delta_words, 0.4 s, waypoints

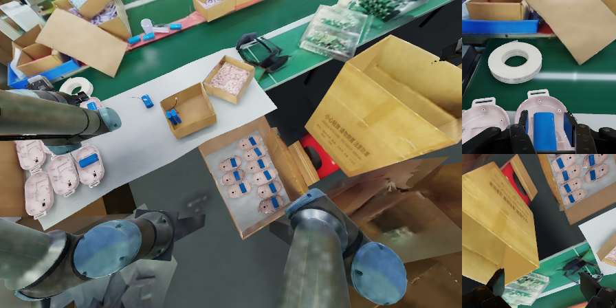R 390 210 238, 4 87 49, -100 -1 9, 88. L -681 560 442, -35 72 60, 87 1 50, 45. Camera 646, -3 95 32, 100 3 0

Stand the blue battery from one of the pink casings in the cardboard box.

L left 3 down 12 away 4 tipaway 0 close 1
